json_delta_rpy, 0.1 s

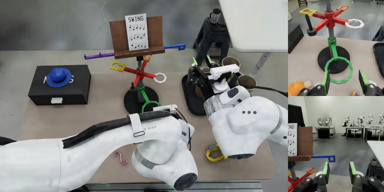R 502 -207 418, 99 15 0, 15 -99 -1, 45. L 404 -68 217, 86 13 -49, 18 -98 6, 62. Camera -1 -8 982, 54 0 -84, -2 -100 -1

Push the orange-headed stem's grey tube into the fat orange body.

{"left": {"position": {"x": -4.4, "y": -4.1, "z": -12.4}, "rotation": {"roll": -0.1, "pitch": 0.3, "yaw": -0.2}}}
